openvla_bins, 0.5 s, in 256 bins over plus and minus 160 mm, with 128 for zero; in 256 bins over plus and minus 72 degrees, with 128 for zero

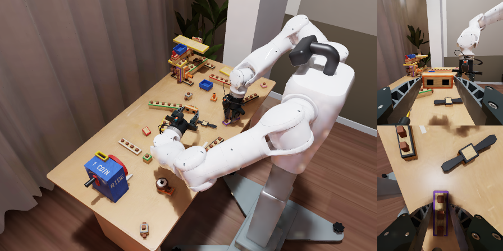R 208 -27 1458, -16 79 59, -57 -57 60, 32. L 9 -68 1296, 44 -64 63, 90 34 -28, 63. Camera 1036, 0 -70 -71

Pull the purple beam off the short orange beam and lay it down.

129 122 124 128 128 128 157 128 128 128 128 128 128 68
